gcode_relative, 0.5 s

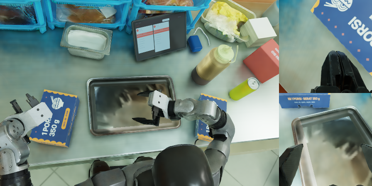R 238 19 111, 23 78 -58, 97 -26 4, 81. L 215 353 97, 51 -12 -85, -78 -49 -40, 0. Camera -3 194 849, 36 -23 -91, -7 -97 22

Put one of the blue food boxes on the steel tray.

T1 G91 G1 X-1.3 Y52.7 Z-18.0 A-2.2 B1.5 C1.3 S81.3
T2 G91 G1 X11.7 Y12.0 Z-16.0 A-1.7 B-4.0 C-5.4 S0.0
